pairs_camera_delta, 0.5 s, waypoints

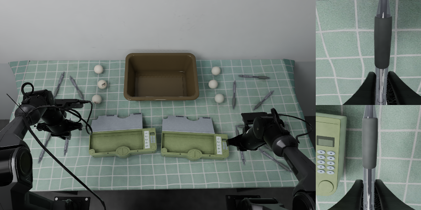R 299 150 806, -2 43 90, 100 -5 5, 10. L -331 112 815, -1 55 83, 100 -1 2, 10. Camera 871, 1 -43 -91

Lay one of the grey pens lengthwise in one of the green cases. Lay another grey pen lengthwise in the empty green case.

R: position x=-52 y=-8 z=+6 rotation rx=-0.2 ry=-10.0 rz=-21.6 grip=-10 | L: position x=+49 y=+3 z=+2 rotation rx=-0.3 ry=-11.0 rz=-23.5 grip=-7
